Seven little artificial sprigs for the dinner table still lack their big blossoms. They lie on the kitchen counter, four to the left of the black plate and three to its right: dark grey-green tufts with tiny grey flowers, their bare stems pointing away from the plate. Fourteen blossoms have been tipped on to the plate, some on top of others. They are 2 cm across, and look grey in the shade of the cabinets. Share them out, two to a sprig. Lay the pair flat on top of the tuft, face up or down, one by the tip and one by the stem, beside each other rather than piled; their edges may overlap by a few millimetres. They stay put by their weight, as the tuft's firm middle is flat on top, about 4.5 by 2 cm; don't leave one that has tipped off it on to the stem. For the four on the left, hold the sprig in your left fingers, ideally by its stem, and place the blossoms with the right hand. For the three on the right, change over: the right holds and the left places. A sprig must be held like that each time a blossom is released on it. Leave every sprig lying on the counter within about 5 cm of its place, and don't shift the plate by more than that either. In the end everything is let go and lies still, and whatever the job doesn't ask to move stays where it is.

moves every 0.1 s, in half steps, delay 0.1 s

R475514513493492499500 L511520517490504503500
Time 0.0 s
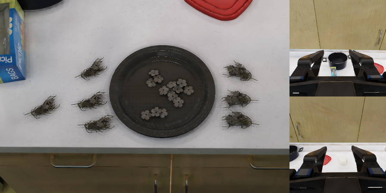C561 R577595326505495600600496495067 L426593330497492600600501503066

R450526526485482501500 L522540534479508504500
R448528530483480502500 L523540535477508503500
R450528530480482501500 L522538534476508506500
R449534531478482500500 L522542534473508509500
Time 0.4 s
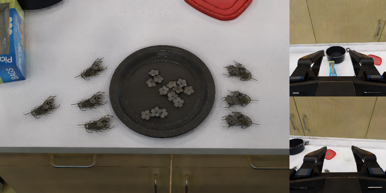C561 R570602330495506600600495505067 L430601335502506600600504498066

R455526526482486500500 L517536527478506509500
R453528527479486499500 L516536526478506509500
R452536530477486499500 L515542528476506510500
R459530526481488499500 L513534525480506508500
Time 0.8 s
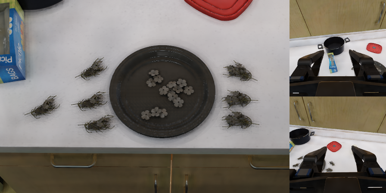C561 R561610334486522597599495516067 L433610339505522597599511492066

R458534527478488498500 L516536526479506507500
R454536529476488497500 L517542527475508509500
R458532524480488497500 L515538524478506509500
R457534525480488497500 L514536522478508509500
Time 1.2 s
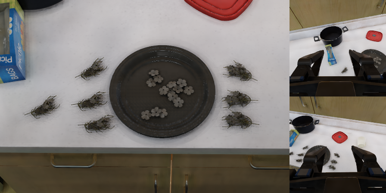C561 R554619338480537591597495524067 L436619343508538592598515486066

R456540528478490496500 L516542526476510510500
R461534525480490497500 L514536522480508508500
R458536524480492497500 L514536522480508508500
R456540528478492496500 L513544525477510508500
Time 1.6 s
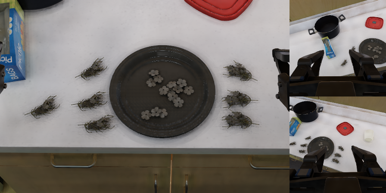C561 R547628342476550583595495531067 L438628346509551585596518478066

R458538524479492495500 L512538523479510507500
R458540527479492495500 L514540522479510504500
R456544528478492493500 L515542524479510502500
R458542527479492495500 L512540523479508502500
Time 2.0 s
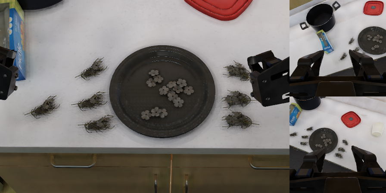C561 R540639345475564572593495537067 L440637349512565575592520467066

R457544525479492495500 L512540523479508502500
R458546527479492495500 L512544523479510502500
R456544528481492494500 L512542523479510502500
R457546529481494494500 L511544521479510502500
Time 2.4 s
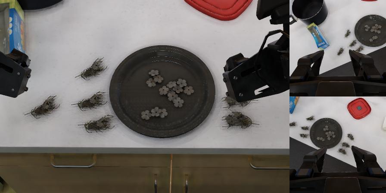C561 R533650349475576560591496542067 L443647352515576563589517458066

R458548527481494494500 L509546522480512501500
R459550526481494494500 L509546522480512501500
R459548526484494495500 L507548521478510498500
R463548524484494495500 L505546522480510497500
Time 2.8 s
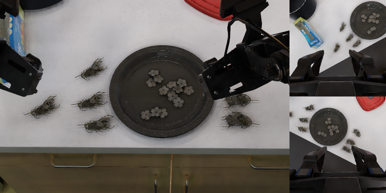C561 R527663352478585547589498546067 L445658354519585550584512448066

R466540522487494496500 L503540519482508496500
R474524518492496497500 L502526517487506498500
R480514517496498500500 L499520516492504497500
R483510516497500499500 L497518515495502498500
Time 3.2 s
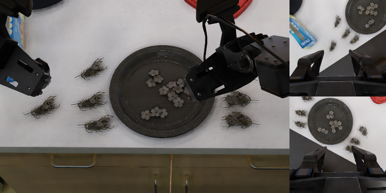C561 R523672353480590538587499549067 L447666356522590539581505441066

R485506515500500500500 L496516513495500498500
R486500512500500500500 L498508513
R488496511 L497504511498498496500
R489492513501500502500 L495502512
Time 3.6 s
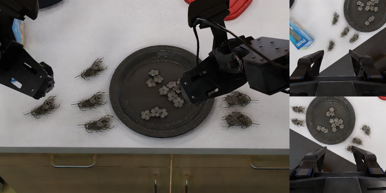C561 R522677354482592535587499550067 L447671356523591534580502440066

R489492513 L495502512499498498500
R489490513501500502500 L495502512499498498500
R489490513 L498500513499500498500
R489486513 L497494511
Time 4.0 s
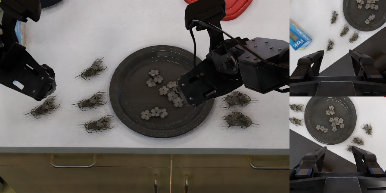C561 R522680354482593533587499550067 L447674356524592531579500439066

R490480512 L494490510
R490474512506500503500 L495484512
R489474513506500503500 L494484510
R490474512506500503500 L497484511
R490474512506500503500 L495484512
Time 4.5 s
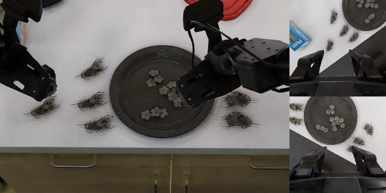C561 R522681354482593533587499550067 L447674357524592531579500439066

R493478508 L497488508
R493478508505500504500 L497488506
R497482508 L498490505
R499488507 L500490504
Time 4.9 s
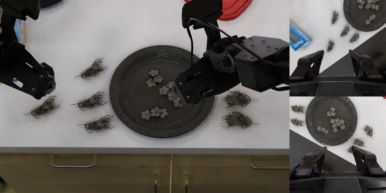C561 R521679355481592534587499550067 L447674357524592531580500440066

R502494504 L501492502
R504496503 L499492503
hold
hold
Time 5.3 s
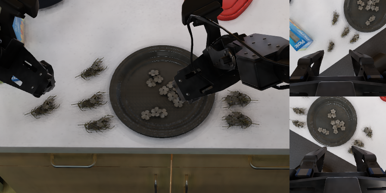C561 R520678355481592534586499550067 L447673358524592532580500440066

hold
hold
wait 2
R498520513497490499462 L507518514497508499460
R494538523495480498462 L512538528496516497460
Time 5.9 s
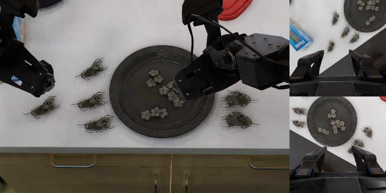C561 R520677356480592534585499553053 L447672359525591533579501438053

R493558533494472501476 L519562537495526496467
R493566533492466502495 L520576539495530494486
R492566531496464505500 L520580542496532493500
R492566531497464508500 L520578542497532490500
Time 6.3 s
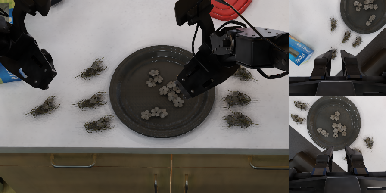C561 R518686362472592527570500571030 L450682367532591527565500424021

R489566531501466511500 L520576542501532488500
R490564528502468512500 L519572537502530487500
R493546517500482509500 L514556522500518491500
R494540514500486509500 L513548516501514493500
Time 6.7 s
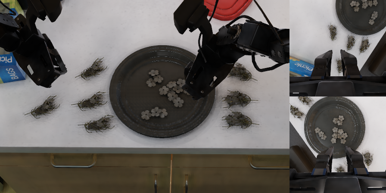C561 R517694368461589523554502584030 L453692375542588523550499413021

R493538513503484510500 L513546516503516494500
R494540510503482510500 L512546514503516492500
R496536509502488508500 L510540511503514492500
R499528503499494503500 L505528504500506496500
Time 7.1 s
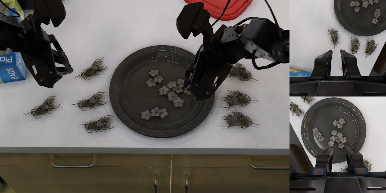C561 R516698371455586522544500590030 L455697378547585522540501408021

R498526501499496503500 L504526500498504496500
R496526500499494503500 L506524499
R498528501499494503500 L506526499498504496500
R500528500499494503500 L505526502
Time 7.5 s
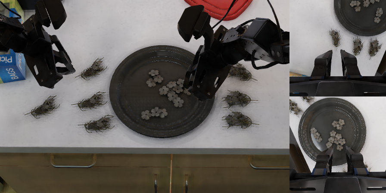C561 R515701372453585522540499592030 L456699380549585522538502408021

R500528500499494503500 L504528500498504496500
R498530501500496504500 L504528500
R499524498 L504522495
R498518496 L503516494
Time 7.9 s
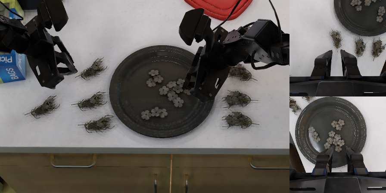C561 R515703373450584522537498593030 L456702381550584521537502407021

R500514496 L501514493
R499514494 L503512494
R501514493 L501512493
R499514494 L503512492
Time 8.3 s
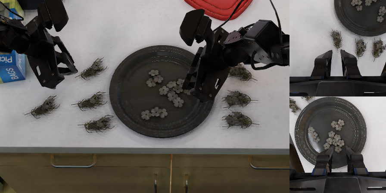C561 R515704373450584522537498593030 L456702381550584521537502407021

R499510494 L502508495
R498504496 L501506497
L501504497
hold
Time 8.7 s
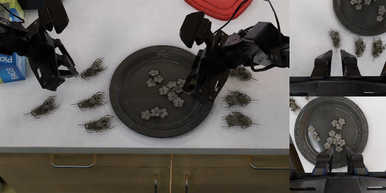C561 R515705372450584521537499593030 L456703380550584520537500407021

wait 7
R502508499 L503514501
R504514498 L504526503502500499500
R504516498 L504528503
R503516496 L502524504
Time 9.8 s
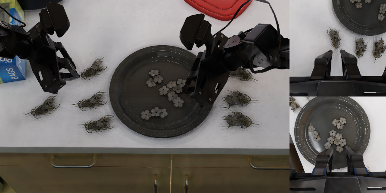C561 R515707372450584520537500593030 L457707380551584520536500407021

R504516498 L504522503
R504516500 L505518504
R506514499 L503514501
R504514500 L504508503
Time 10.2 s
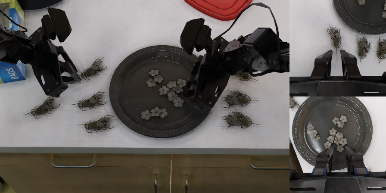C561 R515709371450584520537500593030 L457710381551584521537501407021

R503516501 L503504501
R504516503
R503512501 L504500503
R505510502 L503500501
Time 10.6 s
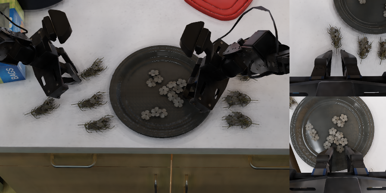C561 R515711372449584521537499593030 L457711381551584521537501407021

R505510497
R505508497
R504508495
R504510495
R504508495
R504508495
R504510495
R504508495
R504508495
R502486508502498499500
R500468518507498501500
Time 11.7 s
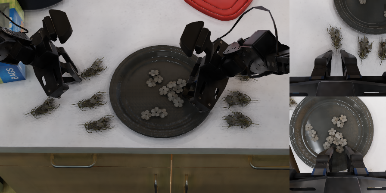C561 R515711372450584521537499593029 L457711381551584521537501407021

R498468517505500502500
R498472514
R501474511503502501500
R502476504500502500500
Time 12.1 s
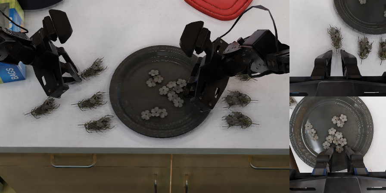C561 R515711372450584521536499593029 L457711381551584521537501407021

R502478499498502501500
R502478499
R502478504
R500480504
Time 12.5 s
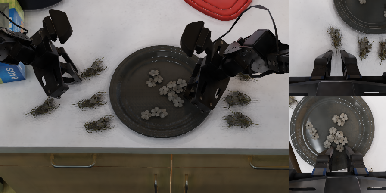C561 R516711371450584519536500593029 L457711381551584521537501407021

R499478507
R499478507
R500478504
R500484504
R499488503
